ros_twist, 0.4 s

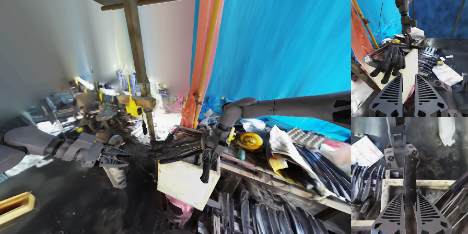R 454 -167 25, -8 21 -97, 30 94 18, 36. L 380 263 139, 19 -82 -55, -98 -15 -13, 36. Base. Camera 57 24 563, 87 0 -50, 0 -100 0

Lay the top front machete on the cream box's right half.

right_twist: {linear: {x: 0.000, y: 0.007, z: -0.001}, angular: {x: 0.02, y: 0.00, z: 0.00}}
right_gripper: {position: 0.017}
left_twist: {linear: {x: 0.004, y: -0.043, z: -0.020}, angular: {x: -0.53, y: 0.32, z: 0.42}}
left_gripper: {position: 0.036}
cmd_vel: {linear: {x: 0.000, y: 0.000}, angular: {z: 0.000}}
